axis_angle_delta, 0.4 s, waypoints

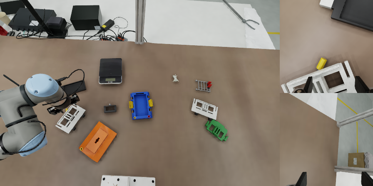R 687 -882 286, 41 -59 -70, 9 -73 67, 88. L 435 355 62, 3 23 -97, 67 -72 -15, 71. Camera 255 -28 725, 40 -1 -92, 4 -100 3

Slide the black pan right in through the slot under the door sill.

left position: 4.6 6.7 0.8; rotation: 0.12 -0.12 0.99 26.2; gripper: 7.1
